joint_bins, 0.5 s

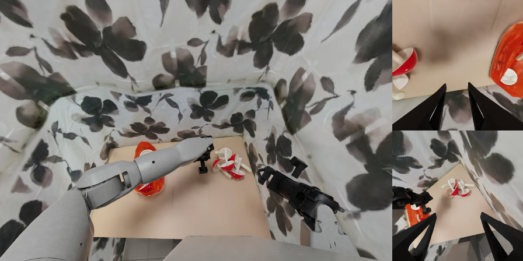R joints 36 -5 -4 144 -75 -54 -60, 318 -224 392, 57 8 -82, -39 -85 -36, 89. L joints 40 26 -79 -81 -55 -21 81, 487 59 153, 3 23 -97, -16 96 22, 43. Torso joints -47. Base. Head 0 58. Camera 162 59 978, 54 0 -84, 0 -100 0

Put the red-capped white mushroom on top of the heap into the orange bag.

128 128 128 128 128 128 128 252 134 108 124 143 129 128 121 125 128 128 128 128 128 128
